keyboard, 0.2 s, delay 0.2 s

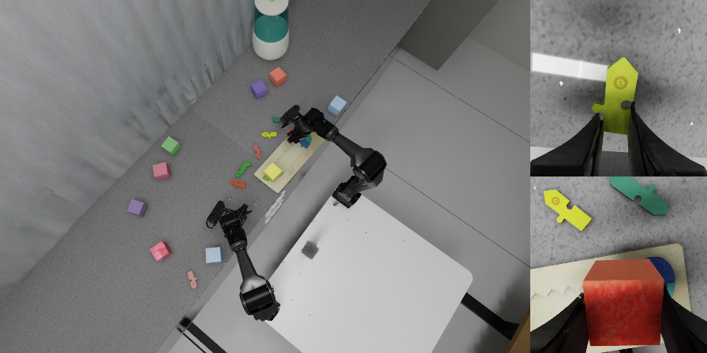R 134 1278 551, -16 96 22, 75 -2 66, 53. L -111 1315 190, -2 99 14, 51 -11 85, 21. Camera 1365, 0 96 27, 100 0 0

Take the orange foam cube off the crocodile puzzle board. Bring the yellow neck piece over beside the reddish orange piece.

R> d12 w21 x10 L> d1 w15 i1 q5 l1 x6
